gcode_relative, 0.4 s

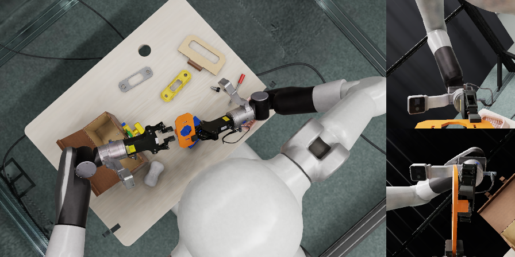R 214 -54 267, 28 91 31, 69 4 -73, 4. L 269 -3 295, -41 -90 -17, -67 42 -61, 26. Camera 182 -22 1421, 5 -4 -100, -67 -74 0

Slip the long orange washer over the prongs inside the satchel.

T1 G91 G1 X0.0 Y0.0 Z0.0 A0.0 B0.0 C0.0 S0.0
T2 G91 G1 X-4.6 Y-9.1 Z-1.8 A0.0 B0.0 C0.0 S26.8
